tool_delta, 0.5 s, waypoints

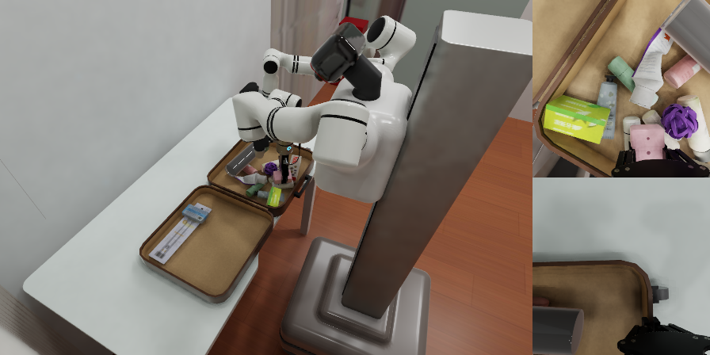R 13 843 1067, 0 100 1, 47 0 88, 6. L 63 838 838, 1 100 10, -12 -10 99, 36. Camera 894, 0 71 70, 100 0 0

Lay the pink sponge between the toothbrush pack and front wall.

R500500500501500500494 L500502469500500500494
